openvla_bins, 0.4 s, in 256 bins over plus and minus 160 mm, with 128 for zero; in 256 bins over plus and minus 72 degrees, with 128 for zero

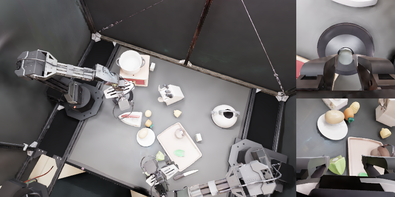R 57 286 922, -8 -48 88, 79 -56 -23, 56. L -143 -22 1057, 1 30 95, -93 35 -10, 26. Camera 1064, 1 -30 -95

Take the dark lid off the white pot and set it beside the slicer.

128 128 128 128 128 128 255 128 128 127 128 128 128 66
